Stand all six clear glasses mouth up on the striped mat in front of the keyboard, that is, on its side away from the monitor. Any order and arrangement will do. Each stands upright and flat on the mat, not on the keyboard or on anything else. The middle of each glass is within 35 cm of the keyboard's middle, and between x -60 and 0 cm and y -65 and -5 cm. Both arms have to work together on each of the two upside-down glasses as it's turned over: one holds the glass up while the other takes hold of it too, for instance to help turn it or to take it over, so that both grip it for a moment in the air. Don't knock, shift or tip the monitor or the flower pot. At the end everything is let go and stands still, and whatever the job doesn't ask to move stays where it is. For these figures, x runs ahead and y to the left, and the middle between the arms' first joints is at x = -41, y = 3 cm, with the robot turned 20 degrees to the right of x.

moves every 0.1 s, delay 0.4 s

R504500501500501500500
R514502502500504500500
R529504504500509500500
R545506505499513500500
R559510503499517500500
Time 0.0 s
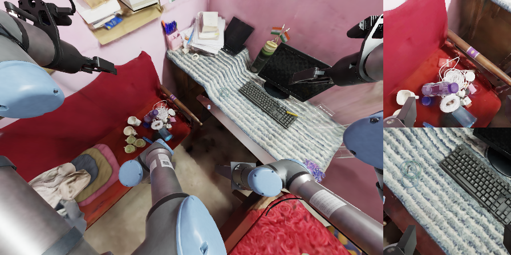C572 R599585321503588547600499494088 L416580333500587550600503495088

R571511499499520501500
R580513492499522501500
R587515485498523501500
R589515477499523500500
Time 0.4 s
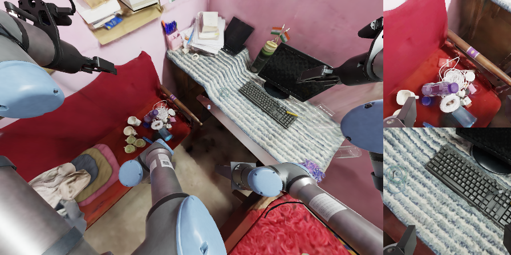C572 R617587322512589545597499477088 L416580333500587550600503495088

R588516469500523501500
R582516463500521501500
R573516460499519501500
R561513462499516500500
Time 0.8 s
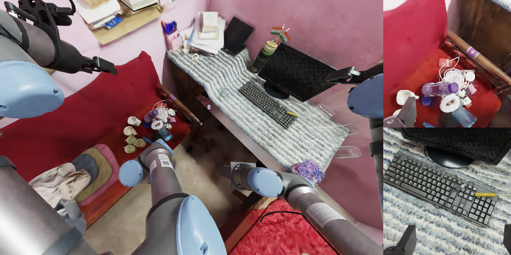C572 R648593316523589539586499450088 L416580333500587550600503495088

R546510468500513500500
R528506479500508500500
R512502491500503500500
R503501499
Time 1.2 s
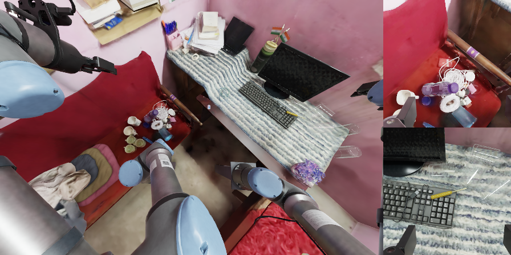C572 R672598303530590532574500432088 L416580333500587550600503495088

hold
hold
hold
hold
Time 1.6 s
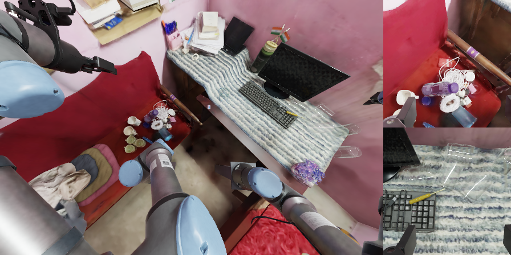C572 R679600298532590530569499427088 L416580333500587550600503495088

hold
R501500501499499500500
R503501502498496500500
R504503502497494500500
R506505503496492500500
R507506504495490500500
R509507505494488499500
R509508504493486499500
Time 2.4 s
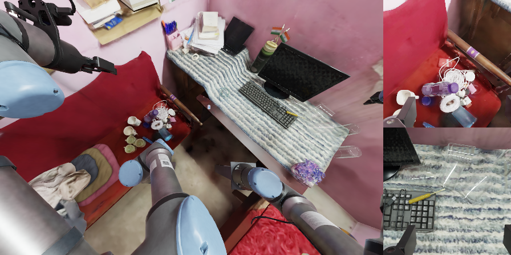C572 R680600299531591529573498431088 L416580333500587550600503495088

R511509505492485499500
R512510506492483500500
R514512506492482500500
R514513506492480501500
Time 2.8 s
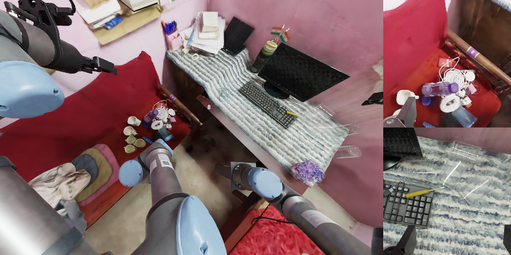C572 R682603300528592527581493442088 L416580333500587550600503495088

R515515506492479501500
R516516507492478501500
R517518506492477501500
R518518506492475502500
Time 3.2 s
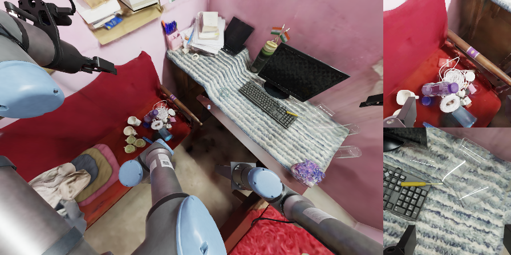C572 R688607303521595523593488466088 L416580333500587550600503495088

R518520506493474502500
R519521506494474503500
R519523505494474503500
R520524504495474503500
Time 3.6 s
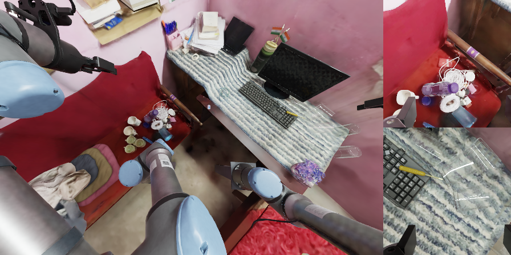C572 R693613305514597519599487492088 L416580333500587550600503495088

R519525504496473503500
R519526504497473504500
R519527503497473505500
R519528502498474505500
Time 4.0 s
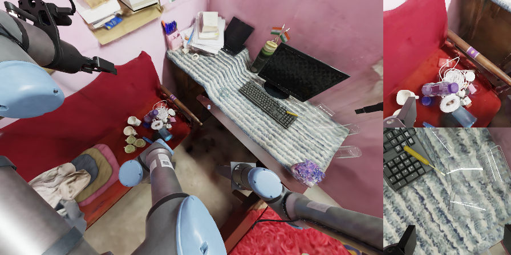C572 R701622308504599514595492531088 L416580333500587550600503495088

R519528501499474505500
R518528501500474505500
R517528500501475505500
R516529499501476505500
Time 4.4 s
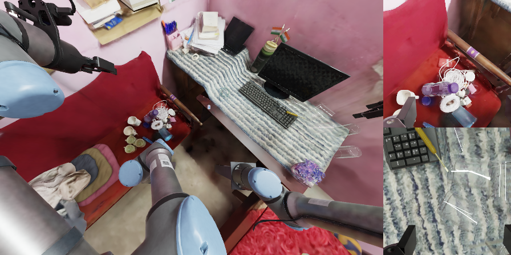C572 R708632309494599511579498561088 L416580333500587550600503495088

R515528498502476505500
R515528498503477506500
R514527497504479506500
R513527497504480505500
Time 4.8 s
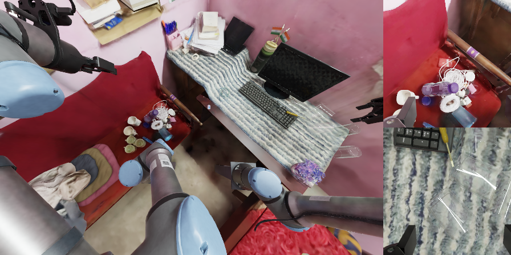C572 R714642309485598509556502583088 L416580333500587550600503495088

R511525497504481504500
R510524497504482504500
R510522496504484504500
R509521496504486504500
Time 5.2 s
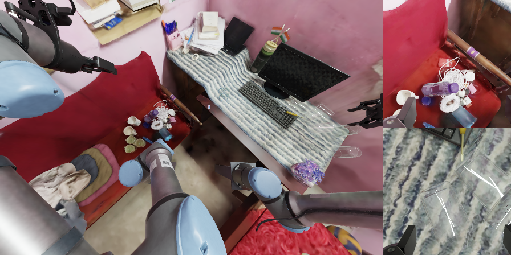C572 R719650309477597508534501594088 L416580333500587550600503495088

R507518496503488504500
R506516497503489503500
R505514497503491503500
R504512498503493502500
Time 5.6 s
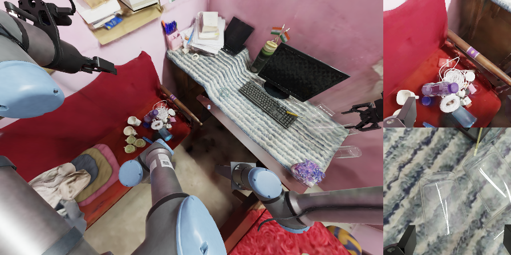C572 R722659307470595507512496599088 L416580333500587550600503495087

R503508498502495502500
R501505498501497501500
R501502498
hold
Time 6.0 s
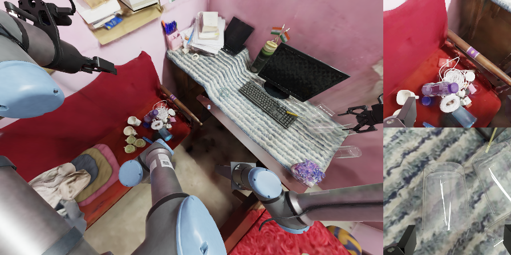C572 R724664307466594507502493600088 L416580333500587550600503495087

hold
hold
hold
R498505498
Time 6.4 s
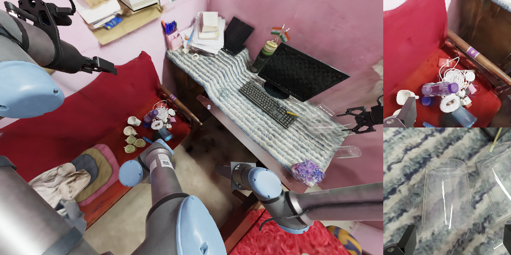C572 R724665306465593507499492600088 L416580333500587550600503495087

R496509498
R493513496
R493513496
R493513496
R493512497
R493512497
R494512498
R496512500
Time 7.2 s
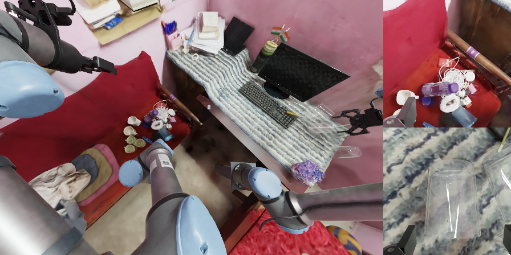C572 R722671305465593507499492600088 L416580333500587550600503495087

R496513501
R496515501
R496516501
R497514501
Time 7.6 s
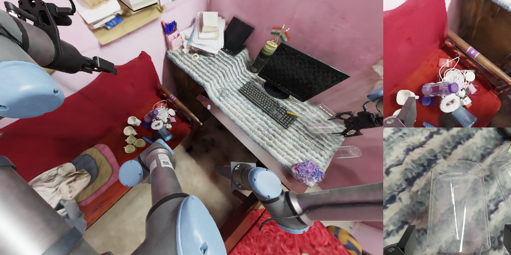C572 R720675304465593507499492600088 L416580333500587550600503495087

R497511501
R497508501
R498506501
R499503501
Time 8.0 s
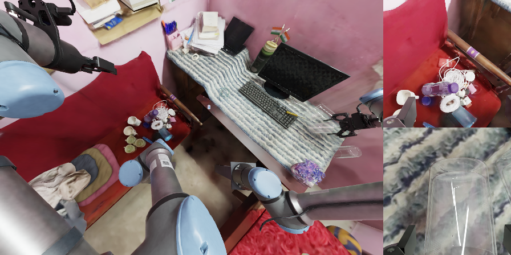C572 R719681304465593507499492600088 L416580333500587550600503495087

hold
R499500500500500501460
R499500500500500501460
R499499500500500500460
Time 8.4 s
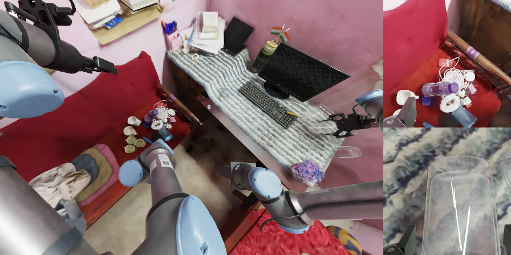C572 R719683305465593507499492600088 L416580333500587550600503495087

R500499500500500500460
R500499500500500500460
R500498500500500500460
R500494500
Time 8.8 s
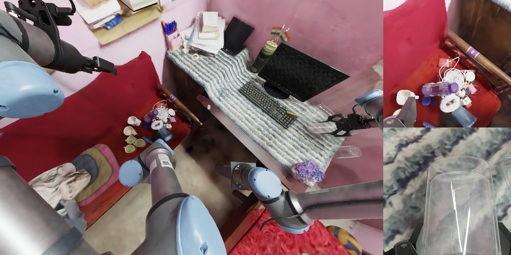C572 R719683305464593507499492600073 L416580333500587550600503495087

R500490500
R498479500499500499490
R497471500
R487463500496500496490
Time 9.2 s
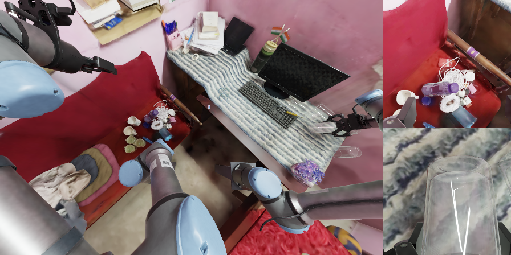C572 R718682304464593507499492600073 L416580333500587550600503495087

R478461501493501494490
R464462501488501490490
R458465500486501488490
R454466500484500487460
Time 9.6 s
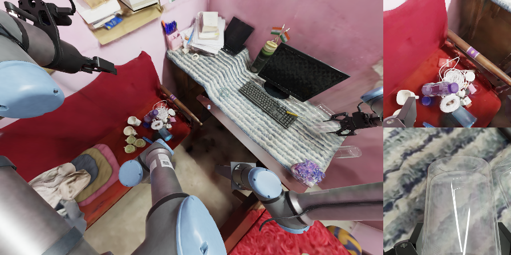C572 R717674304465594506499494600073 L416580333500587550600503495087

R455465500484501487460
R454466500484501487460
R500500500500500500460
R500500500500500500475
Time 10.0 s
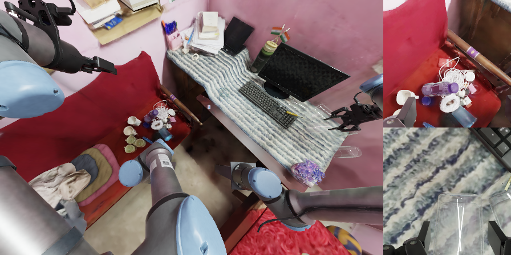C572 R701660304480597487501513599046 L416580333500587550600503495087

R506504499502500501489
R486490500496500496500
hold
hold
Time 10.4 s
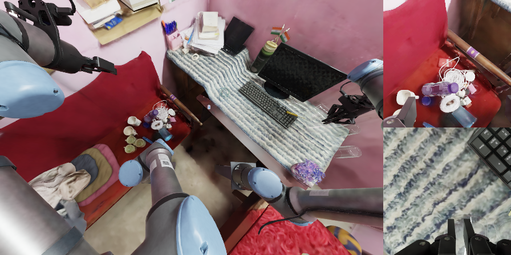C572 R698658304483597483501517598001 L416580333500587550600503495087

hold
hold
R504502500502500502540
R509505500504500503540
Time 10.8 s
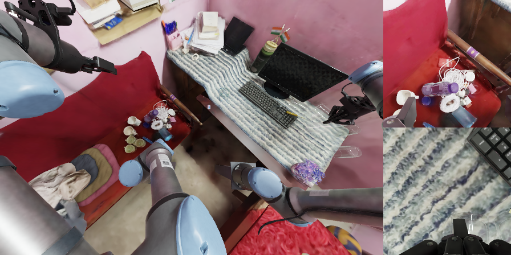C572 R695655304486597480502521598000 L416580333500587550600503495087

R513508500505500504540
R514509501506500504540
R514509501506500504540
R514509501506500504540
R513509500505500504536
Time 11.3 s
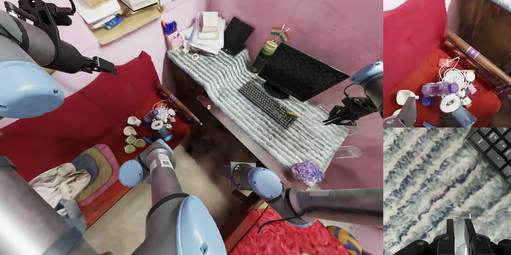C572 R697657304483597483501517599026 L416580333500587550600503495087

R513509500506500505524
R513508500506500504511
R512508500505500504500
R511507501504500503500
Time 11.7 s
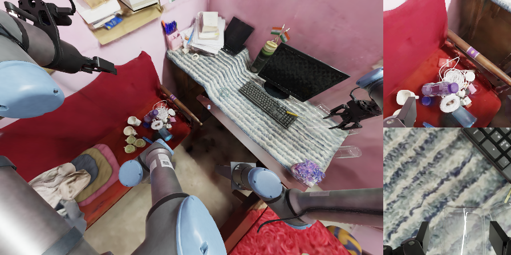C572 R702660304477597491501509600082 L416580333500587550600503495087

R509507500504500503500
R507505500503500502500
R507505500503500502500
R507504501503500502500
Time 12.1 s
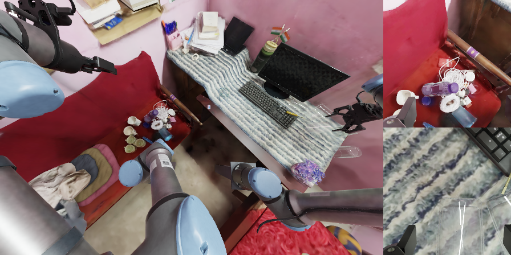C572 R707663304473596498500503600087 L416580333500587550600503495087

R506505500503500503500
R506504500502500502500
R505504500502500502500
R505503500
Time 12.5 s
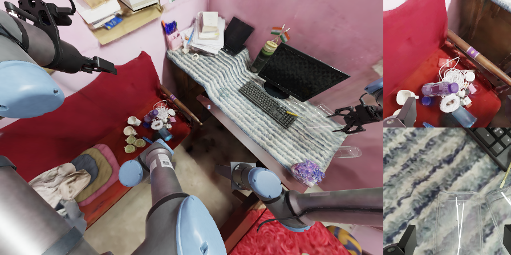C572 R709664304471596501500499600087 L416580333500587550600503495087

R504503500502500502500
R504503500
R503503500502500501500
R503503501
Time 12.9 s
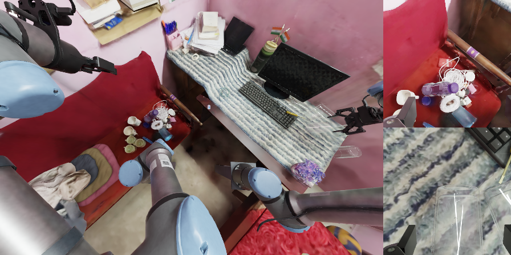C572 R711665304468595504500496600087 L416580333500587550600503495087

R503503500502500501500
R502503500
R502502500
R502502500
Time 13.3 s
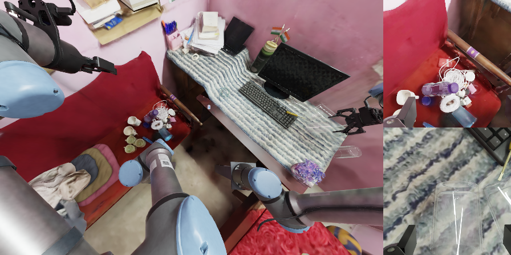C572 R712666305467594506500494600087 L416580333500587550600503495087

R502502500501500501500
R503502500
R502502500
R502502500501500501500
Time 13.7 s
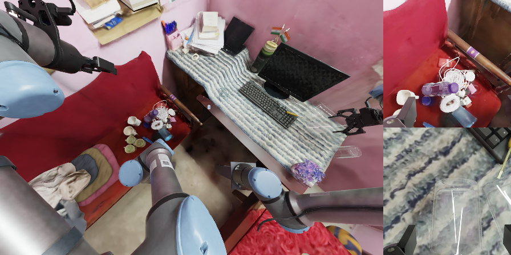C572 R713666305466594507500493600087 L416580333500587550600503495087

R502502500
R503503500
R503503500501500501500
R502502500
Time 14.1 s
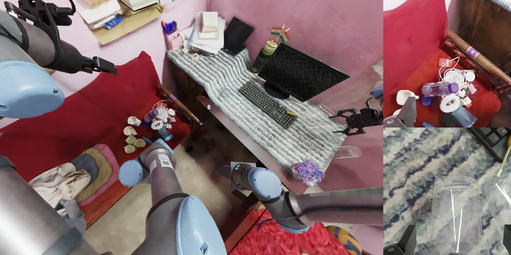C572 R714667304465593508501492600087 L416580333500587550600503495087

hold
hold
hold
hold
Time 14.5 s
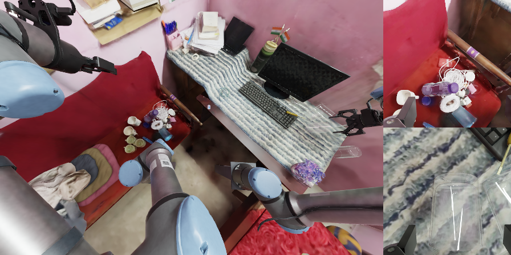C572 R715667304464593509501490600087 L416580333500587550600503495087

R500505500
R500510500500501500500
R499514500
R498515500499502501500
R499515500
R499516500
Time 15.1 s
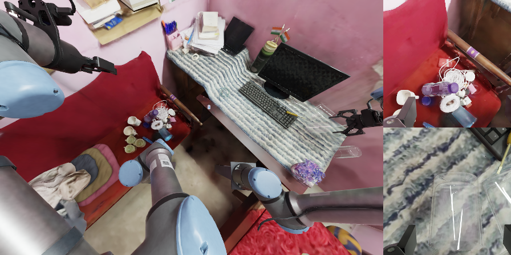C572 R715669305464593510501490600087 L416580333500587550600503495087

R499515501
R498516501
R499515502
R499515501
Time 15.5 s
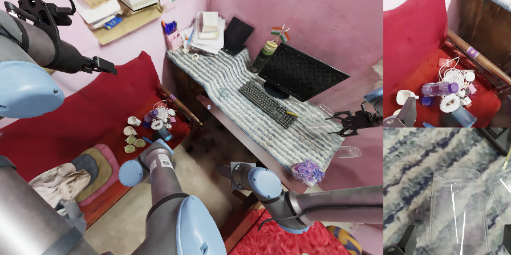C572 R715674305464593509503491600087 L416580333500587550600503495087

R499512501
R498510501
R499507501
R499505500
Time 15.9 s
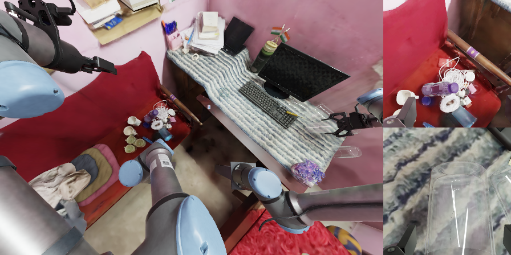C572 R715680305464593509503491600087 L416580333500587550600503495087

R499503500
hold
R499501500500501500460
R499500500500501500460
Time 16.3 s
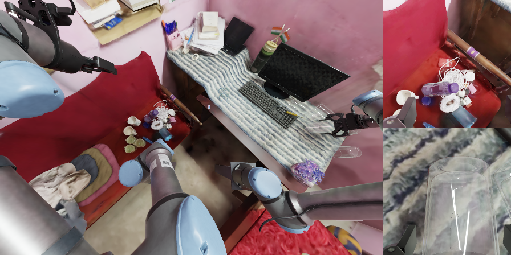C572 R714682305464593509503491600087 L416580333500587550600503495087

R499500500500501500460
R499499499500500500460
R499498499500500500460
R499498499500500500460
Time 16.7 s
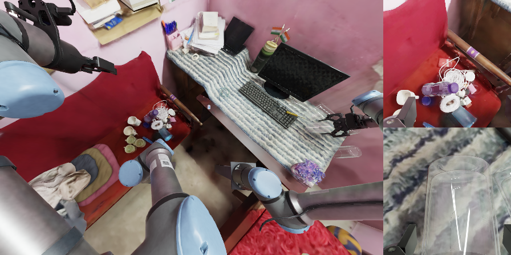C572 R714682305464593510503491600073 L416580333500587550600503495087

R499494499
R499489499
R496479499
R495471499
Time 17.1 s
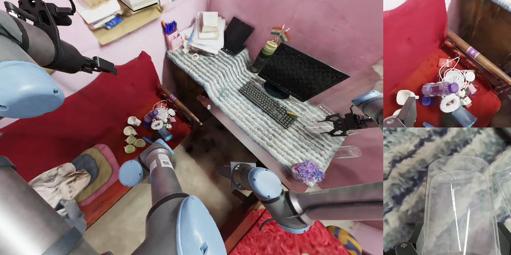C572 R714682305464593509503491600073 L416580333500587550600503495087

R485464501497499496490
R477462502494498493490
R464463504490497489490
R458465504488496487490
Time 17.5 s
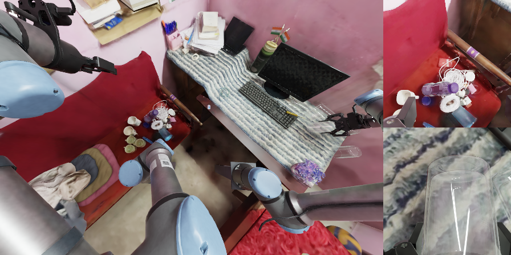C572 R713677305463593509504491600073 L416580333500587550600503495087

R453466506487496485490
R454465506487496485490
R454466506487496485490
R454466505487496485490
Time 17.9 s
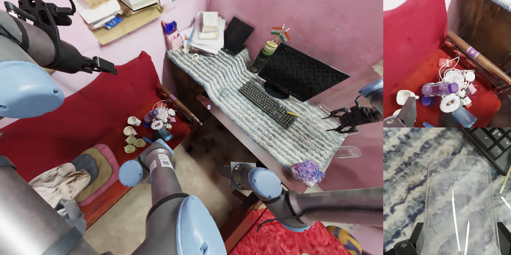C572 R700663306477597495499505600073 L416580333500587550600503495087

R454466505487496485490
R454465505487496485490
R455467505487496486490
R456468504488496486490
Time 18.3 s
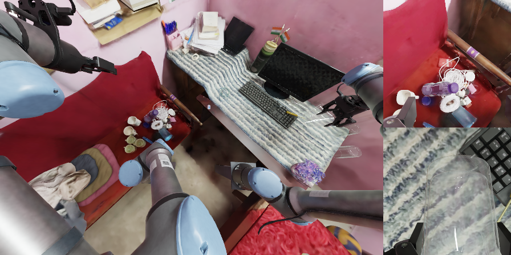C572 R683650308496597478496522598073 L416580333500587550600503495087

R463473504490497488490
R468476503492497490490
R483487502495499495490
R493493501
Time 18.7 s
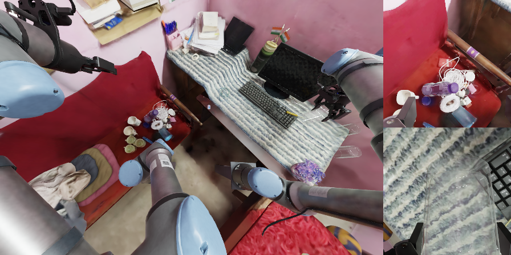C572 R668640310512593464497537593073 L416580333500587550600503495087

hold
hold
hold
R498504501500499498490
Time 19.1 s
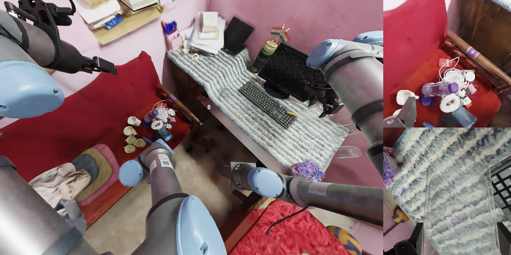C572 R660634311521588458498544590073 L416580333500587550600503495087

R492515507500497492490
R484529514499494484490
R475541521501491477490
R468547523504488472490
R462549524509485468490
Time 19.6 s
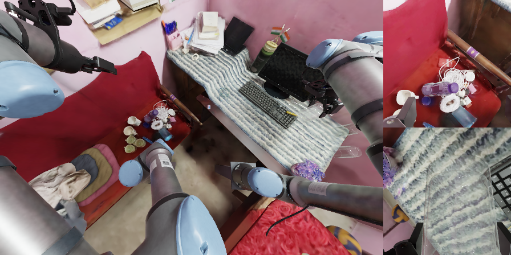C572 R659638313527587458499544590073 L416580333500587550600503495087

R459544522515482467490
R458537519520480469490
R459527516524479473490
R463517513525479478490
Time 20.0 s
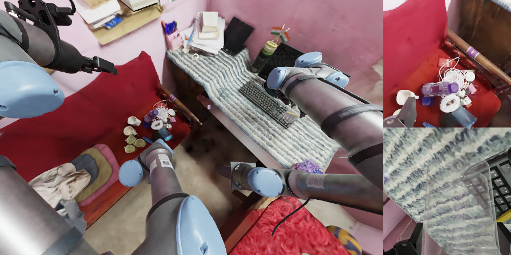C572 R647655321562573470499538592073 L416580333500587550600503495087

R468509510524480483490
R475503507519483489490
R484500504513489494490
R493499502506495498490
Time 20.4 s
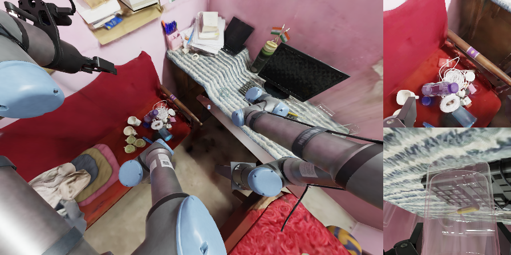C572 R633664326586551508483513598073 L416580333500587550600503495087

hold
hold
hold
hold
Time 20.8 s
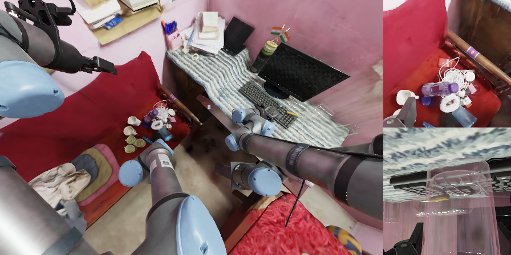C572 R627665328587541526471500596073 L416580333500587550600503495087

R500506500
R500511500
R501514499
R500511500
R500508500
R500507500
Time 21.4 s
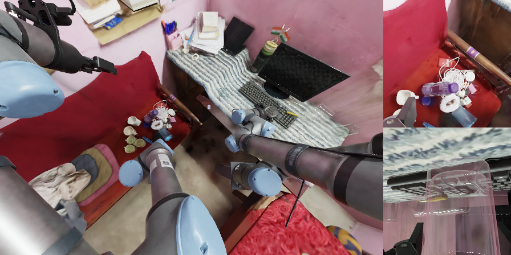C572 R627667328587542527471499596073 L416580333500587550600503495087

R500504499
R501503499
R500501500500500499515
R500501500500500500515
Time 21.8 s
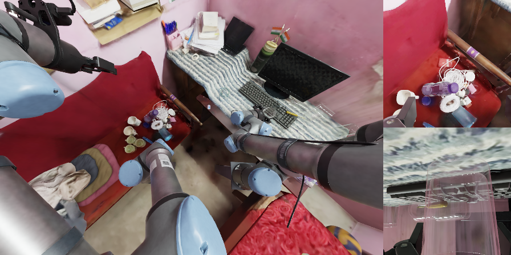C572 R627670328587542527471500596073 L416580333500587550600503495087

R500501500499500500515
R500500500500500500511
R495496498
R490491497
